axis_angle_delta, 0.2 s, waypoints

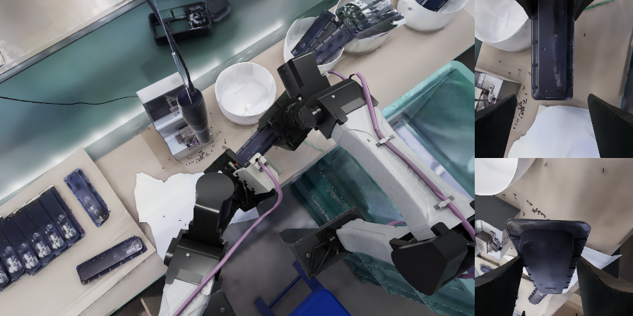R 313 -184 165, 34 5 -94, -89 -31 -34, 56. L 265 -73 187, 44 -75 -50, -89 -33 -31, 76. Camera 153 0 759, 23 -13 -96, -50 -87 0

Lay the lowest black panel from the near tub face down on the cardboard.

right position: 0.0 0.0 0.0; rotation: -0.86 0.48 0.19 0.2; gripper: 4.4
left position: 1.3 -1.4 -1.9; rotation: -0.63 -0.74 -0.22 0.8; gripper: 7.8
